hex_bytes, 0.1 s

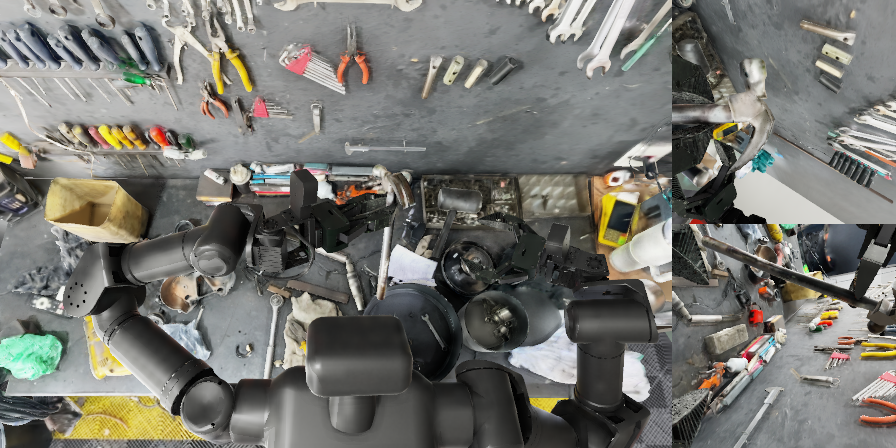R 266 873 289, -81 39 43, 48 3 88, 95. L 99 757 319, 85 29 44, 52 -42 -75, 21. Camera 1273, -1 94 34, 100 1 0

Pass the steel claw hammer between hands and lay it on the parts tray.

8A379988988D855813000800800800800800800FFF
